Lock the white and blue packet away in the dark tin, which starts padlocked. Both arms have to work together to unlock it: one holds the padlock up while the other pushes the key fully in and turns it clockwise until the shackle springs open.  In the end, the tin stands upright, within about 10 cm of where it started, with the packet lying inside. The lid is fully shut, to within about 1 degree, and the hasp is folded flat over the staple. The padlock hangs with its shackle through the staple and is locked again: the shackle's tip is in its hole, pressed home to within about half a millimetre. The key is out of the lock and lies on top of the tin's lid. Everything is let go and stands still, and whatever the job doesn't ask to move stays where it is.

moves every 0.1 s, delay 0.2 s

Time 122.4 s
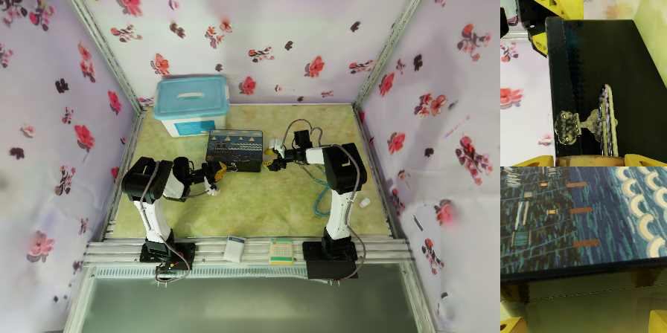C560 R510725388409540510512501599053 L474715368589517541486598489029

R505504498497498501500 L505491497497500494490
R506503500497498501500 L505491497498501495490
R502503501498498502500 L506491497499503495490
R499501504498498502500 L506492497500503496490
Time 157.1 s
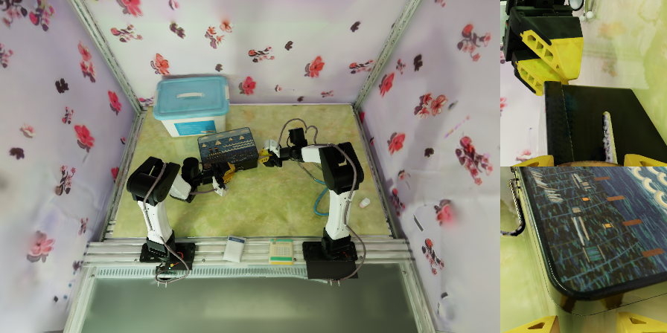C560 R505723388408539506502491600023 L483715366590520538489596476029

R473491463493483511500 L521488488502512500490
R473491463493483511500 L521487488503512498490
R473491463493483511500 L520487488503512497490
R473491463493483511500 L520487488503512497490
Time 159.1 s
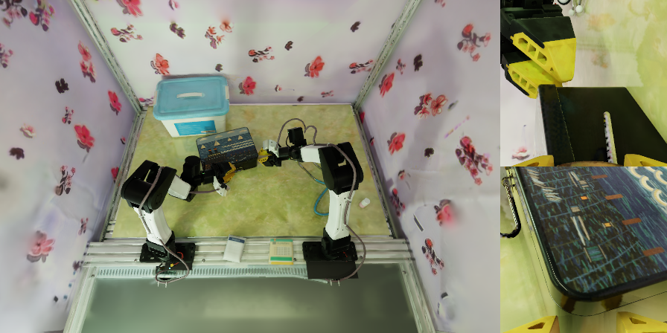C560 R504723389409540507502488599023 L484715366588525540483596477029

R467490456492480511500 L515501486493510494490
R466490455491480511500 L516498485492510498490
R466489455491480511500 L516497485492510500490
R466489455491480511500 L517494486493511502490
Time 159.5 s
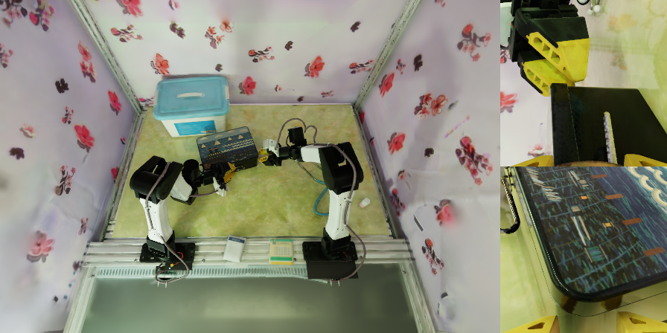C560 R504723390409540508503487599023 L483715367590516541491598481029

R467490455491480511500 L519491486495511503490
R468490456492481511500 L520488488498511503490
R469489457492481511500 L521486488500512502490
R469490458492481511500 L522485489502512500490
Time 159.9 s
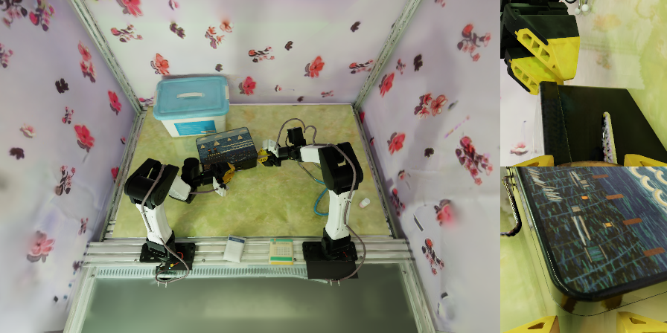C560 R504723389409540507502488599023 L483715366589523540487596473029

R470490459492481511500 L522485490504512498490
R470489459492482511500 L522485490504512497490
R470489459492482511500 L522485490505512496490
R470490459492482511500 L522484490505512496490
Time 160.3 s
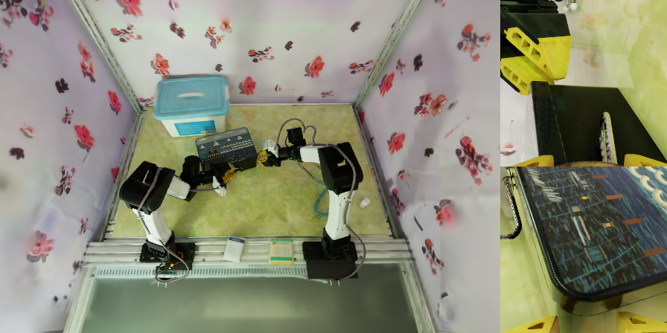C560 R503723388409540506502488599023 L483715366588528540484594470029

R470490459492481511500 L522484490505512496490
R470489459492481511500 L522484490505512496490
R470490459492482511500 L522484490505512496490
R469489459493481511500 L521486491501511498490
R468488459494481511500 L521487491498510500490
R466486458494480511500 L525479494496510505490
R464485456494479512500 L528472496496510510490
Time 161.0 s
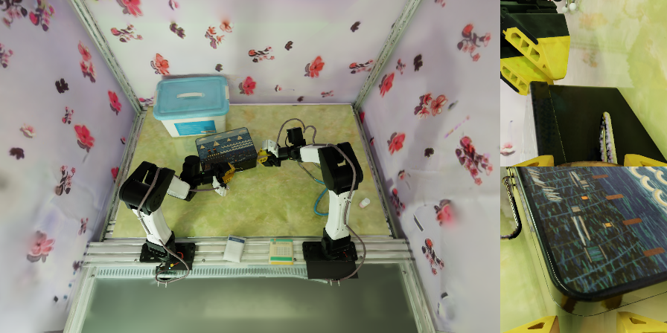C560 R503723388409540506502488599023 L483715366587529539483594469029

R462484456495479512500 L530470498497511510490
R461483454495478512500 L530470499499511509490
R461483453495477512500 L527478496502511502490
R460482452495477513500 L525484493504511496490
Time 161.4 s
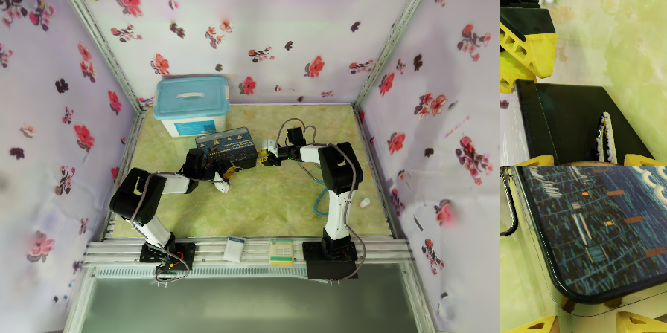C560 R504723389409541507502488599023 L484713367583542537473587459029

R460482451494477513500 L522493489505510490490
R460482451494477513500 L518501488505510486490
R461482451494477513500 L516507488505509483490
R462482453493478513500 L515511489502509481490
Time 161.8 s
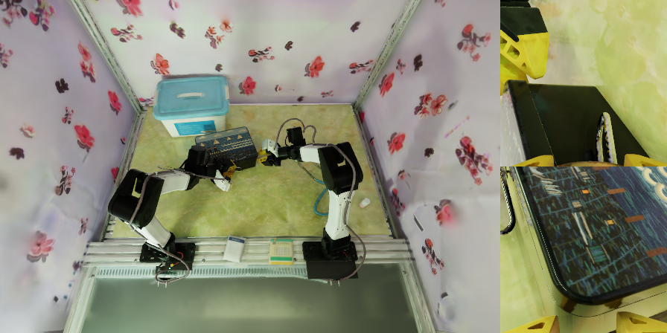C560 R503723389409542508502486599023 L484714367580548536469584456030

R463482453493478513500 L514509490500508483490
R463482451493477514500 L513511489496508484490
R463483449492477514500 L514505487494509489490
R462482447491476515500 L515505485490509495490
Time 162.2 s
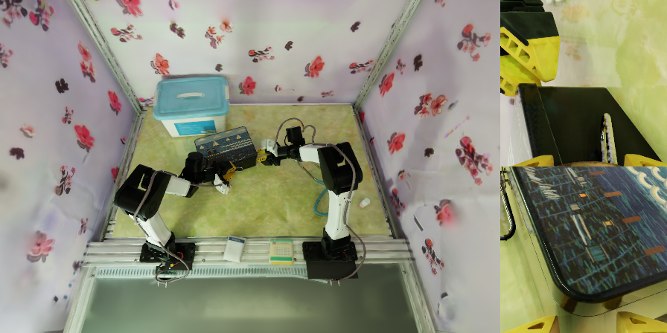C560 R503723390410542509503485599023 L484715367584536540477591465030

R462482447491476515500 L518498485489510501490
R462482447491476515500 L521489485491511505490
R462482447491476515500 L524481489493511507490
R463482447491476515500 L528475490497512508490
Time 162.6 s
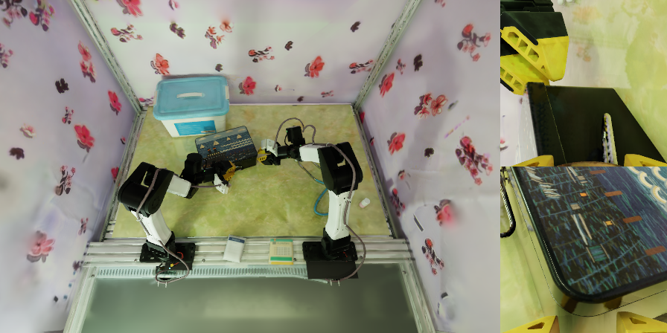C560 R503723391410543510503484599023 L484715368585533540481592465030

R463482448491476515500 L528477491501513505490
R463482448491476515500 L529478492503513502490
R462482447491476515500 L530478493505514500490
R462482447491476515500 L528482492505513497490
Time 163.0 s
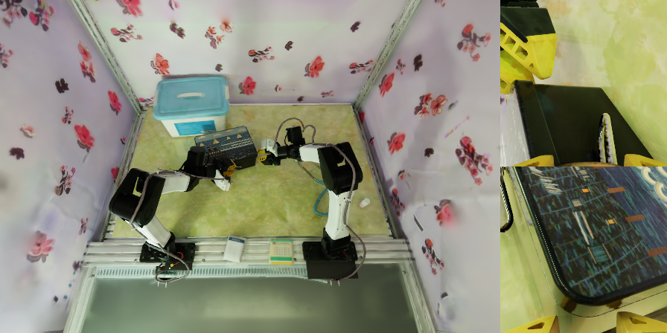C560 R503723391410543509503485599023 L484713368581546537471585456029

R462482447491476515500 L527485491506513494490
R462482447491476515500 L527485491507513493490
R462482447491476515500 L525487490506512491490
R462482447491476515500 L524490489506512490490
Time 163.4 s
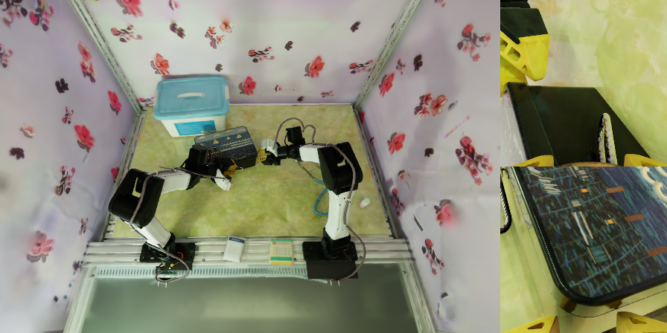C560 R503723391410543509503485599023 L485713368579549536468583455029

R463482448491476515500 L523492489506512489490
R463482448492477515500 L522493489505511488490
R464482449492477515500 L521493489504511487490
R464483449492477515500 L521492490504511488490
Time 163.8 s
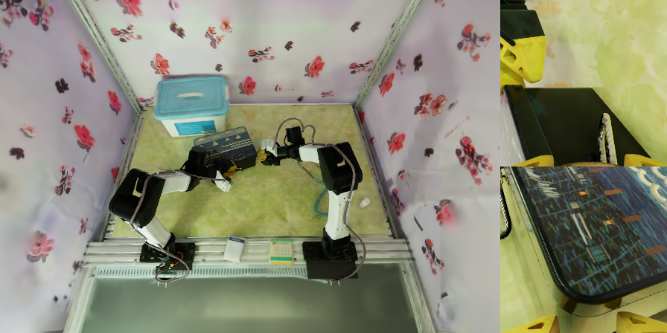C560 R503723390410543509502485599023 L485714367580548536469584456030

R464482450492477515500 L521491490503511488490
R464482450492477515500 L521491490502511489490
R464482449492477515500 L521492490501511490490
R464482449492477515500 L520492490501512491490
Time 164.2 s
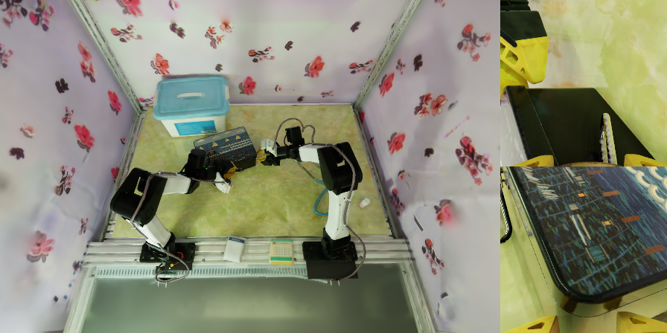C560 R503723390410543509502485599023 L485715367581545538471587459030

R464482449492477515500 L520492490500512491490
R464482449492477515500 L520492490501512491490
R464482449492477515500 L520492490501512491490
R464482449492477515500 L520492490501512491490
R465484450492477514500 L521490492501511495490
R465485450492478513500 L522489494502510499490
R466486452492479512500 L522490495501508505490
R468488455492480511500 L522491496501507511490
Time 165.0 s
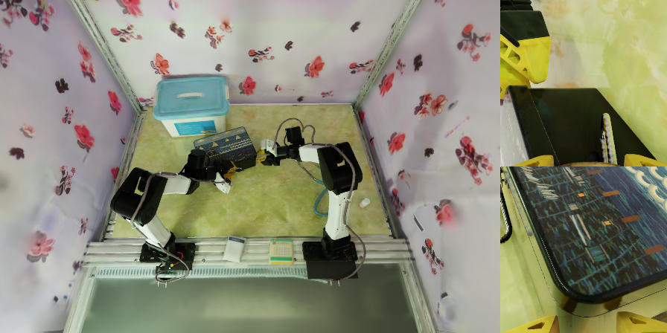C560 R503723390410543509502485599023 L485715367581544538472587459030

R470490459493482509500 L519494495500505517490
R473492462494484508500 L515498494499504521490
R474493465494485507500 L514499496497505521490
R475493467494486507500 L514501499496506521490
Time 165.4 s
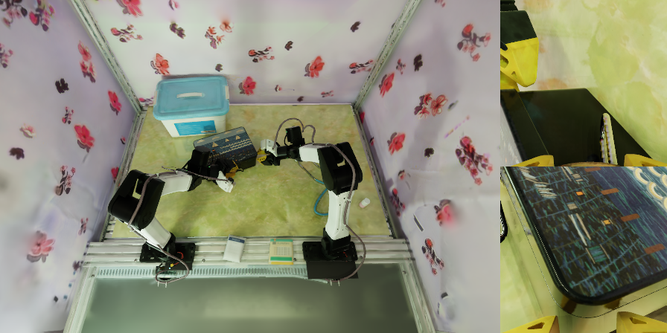C560 R503723390410543509503485599023 L486714367575555537463581455030

R476494469495487507500 L512504498495506521490
R478494471495488506500 L509508499494505520490
R477494470495487506500 L507512498495505519490
R477493470495487507500 L505516497495505518490
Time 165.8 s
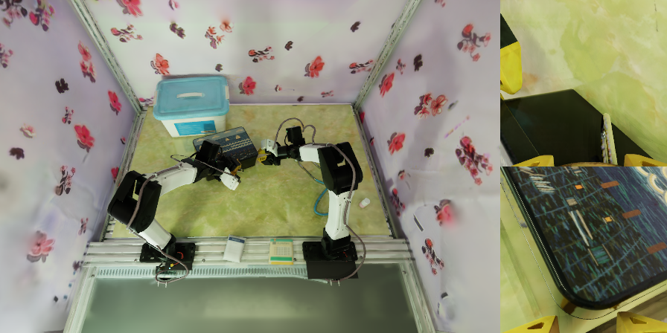C560 R504724391411544510503484599023 L489713367564569534449571452030

R477493470495487507500 L502519496495505516490
R477493470495487507500 L499521496495504515490
R478493470495487507500 L498519497496503511490
R479493472495488507500 L498516499498503509490
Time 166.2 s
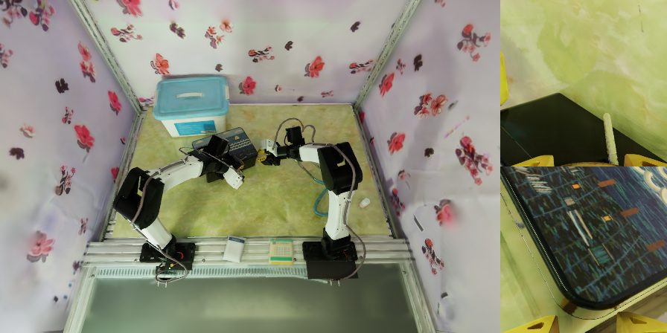C560 R503724391411544510503484599023 L491713367554579529439561449030

R490495481495492505500 L496507508500500506490
R499497489495495504500 L497501515502498505490
R501498491495496503500 L497501516503498505490
R501498491495497503500 L496502515503498504490
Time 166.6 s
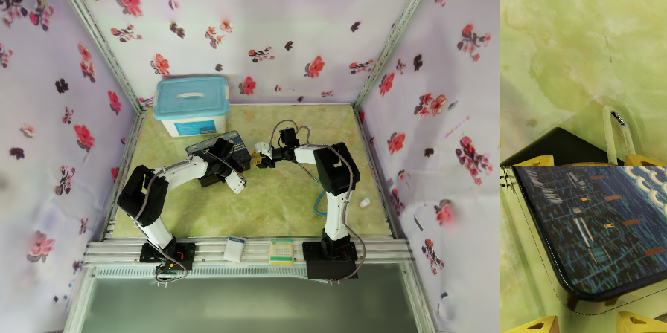C560 R497722385409541502495485599023 L492717363551583522433554450030

R501498491495497503500 L494504514502497505490
R501498492495497503500 L494505514502497505490
R501498492495497503500 L494505514502497505490
R501498492495497503500 L494504515503497504490
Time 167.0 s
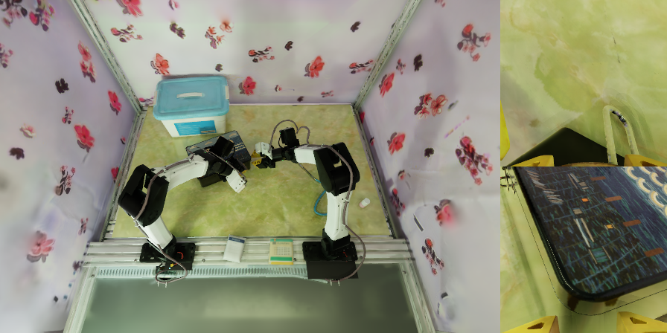C560 R497722385409541501495485599023 L493716363551583521432554450030

R501498492495497503500 L494504515503497504490
R501498491495497503500 L494504515503497504490
R501498492495497503500 L494504515503497504490
R501499492496497502500 L494504515503497504490
R501500493496498502500 L494504515503497504490
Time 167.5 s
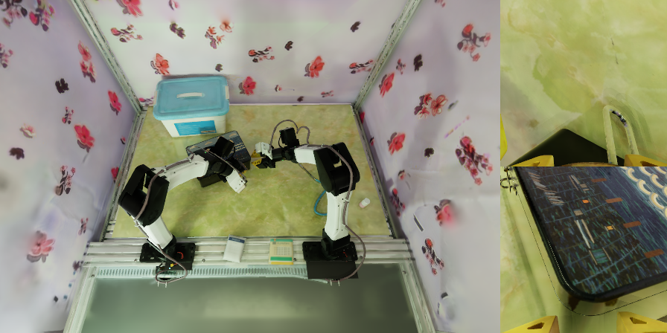C560 R497722385409540501494485599023 L493716363551583521432554450030

R501500493496498502500 L494503514503497504490
R502500493496498502500 L494501512503497504490
R502500494496498502500 L495500508502498503490
R502500493496498502500 L495500506502499502490
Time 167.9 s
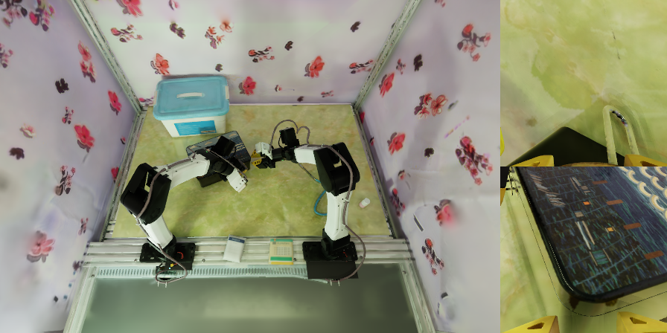C560 R496722384408540500494485599023 L494717364549584522432553450030

R501500493496498502500 L495501505
R501500493496498501500 L496502504
R502501494496498501500 L496502504
R502501494496498501500 L496502504
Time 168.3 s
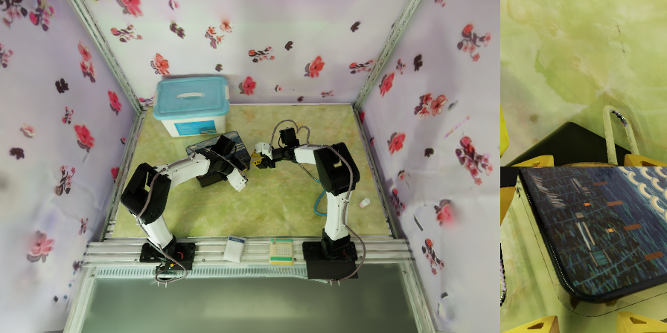C560 R496722384408539500494485599023 L494716365549584523431554451030

R502501494496498501500 L495502504
R501500493496498501500 L495502504
R502501494496498501500 L496501504
R502501494496498501500 L496501503
R502501494496498501500 L496501503
R501501494496498501500 L496501503
R504486498495505502500 L494490491499492497490
R506472503494512502500 L492479479498486492490
R506461505494518502500 L487469469496481487490
R506455509496523502500 L485459469498478483490
